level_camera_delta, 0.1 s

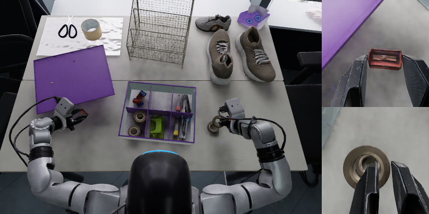R 249 770 297, -21 84 51, 95 5 31, 11. L -296 780 325, 51 63 59, 77 -3 -64, 32. Camera 851, 1 91 41, 100 -1 0

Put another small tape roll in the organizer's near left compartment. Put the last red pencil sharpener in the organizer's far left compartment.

R500500500500500500489 L513499504500502502468
